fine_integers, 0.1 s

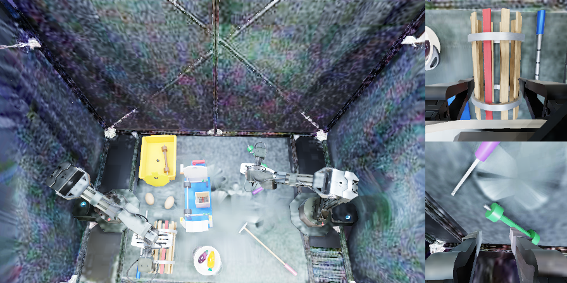R 187 -220 100, 43 -32 -84, 32 93 -19, 33. L -157 224 150, -16 -2 -99, 1 100 -2, 61. Camera -225 -6 1236, 45 2 -89, 2 -100 -1
18743,-21954,10026,3636,25951,-3641,3343,-15684,22399,14967,-189,-29811,300,6106

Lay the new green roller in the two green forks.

21090,-21944,10913,1581,26890,-2482,3400,-15691,22389,14980,-162,-29805,304,6166
